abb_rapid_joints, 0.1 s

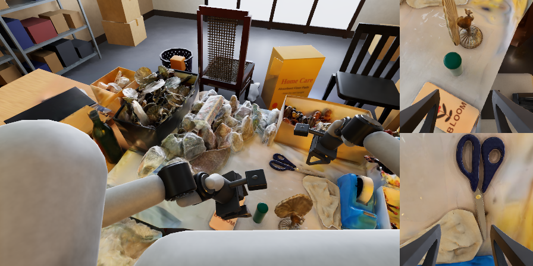R joints -5 54 -11 -109 -20 43 -72, 494 -331 126, 11 17 -98, 86 -51 1, 52. L joints -14 51 -61 -138 -1 42 -33, 301 -58 175, -1 -67 -74, -100 1 0, 56. Torso joints 720. Base. Camera 65 61 695, 70 1 -72, 0 -100 -1
T_ROB_R: MoveAbsJ [-5.4,53.7,-10.6,-109.3,-20.2,43.2,-71.8], vmax, fine, tool0;
T_ROB_R: g_MoveTo 52.3;
T_ROB_L: MoveAbsJ [-13.9,51.3,-61.0,-138.4,-0.7,42.1,-33.1], vmax, fine, tool0;
T_ROB_L: g_MoveTo 56.4;
Set_torso [720.0];
Set_base [0.0,0.0,0.0];

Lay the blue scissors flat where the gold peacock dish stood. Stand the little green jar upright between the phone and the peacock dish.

Stop;
